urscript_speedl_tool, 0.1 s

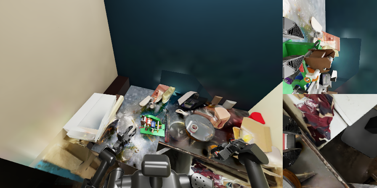R 592 998 288, -16 99 4, -50 -11 86, 29. L -80 1008 528, 54 14 83, 84 -6 -54, 34. Camera 1192, 0 71 70, 100 0 0

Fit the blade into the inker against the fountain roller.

speedl(in_tool([0.074, 0.386, 0.001, -0.68, 0.59, 0.01]), a=5) # right
rq_move(255) # right
speedl(in_tool([0.000, 0.000, 0.000, 0.00, 0.00, 0.00]), a=5) # left
rq_move(172) # left
